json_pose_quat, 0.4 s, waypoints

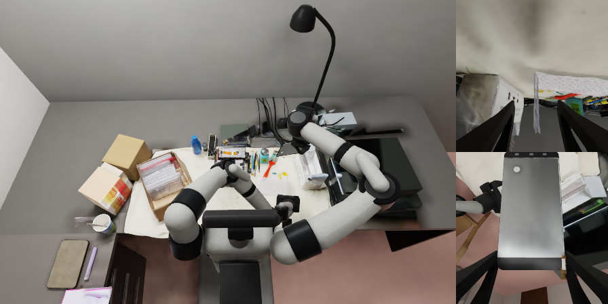R 350 -269 396, -11 -17 -98, 85 -52 -1, 72. L 265 -252 65, 64 -20 -74, 16 98 -13, 49. Camera -182 25 1226, 52 0 -85, -2 -100 -1
{"right": {"position": [0.350, -0.269, 0.396], "rotation": [0.045, 0.867, 0.488, -0.089], "gripper": 0.072}, "left": {"position": [0.265, -0.252, 0.065], "rotation": [0.348, 0.053, 0.932, -0.089], "gripper": 0.049}}

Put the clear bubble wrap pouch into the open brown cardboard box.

{"right": {"position": [0.352, -0.267, 0.400], "rotation": [0.047, 0.866, 0.490, -0.083], "gripper": 0.031}, "left": {"position": [0.260, -0.256, 0.061], "rotation": [0.346, 0.056, 0.932, -0.089], "gripper": 0.050}}
